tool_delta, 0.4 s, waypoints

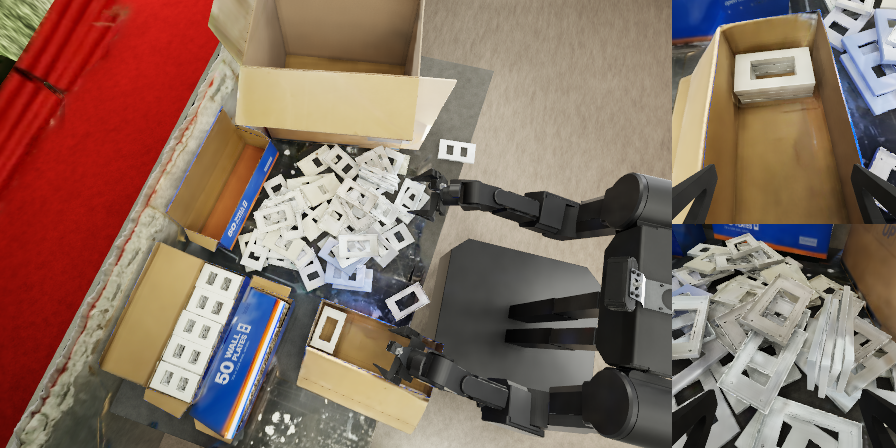R 213 1136 388, -89 44 15, 14 -6 99, 94. L 119 1137 -34, -68 67 29, 44 6 90, 93. Camera 1263, -1 97 26, 100 1 0

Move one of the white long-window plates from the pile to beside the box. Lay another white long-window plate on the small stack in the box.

R508485512517492478493 L498517496486494532492
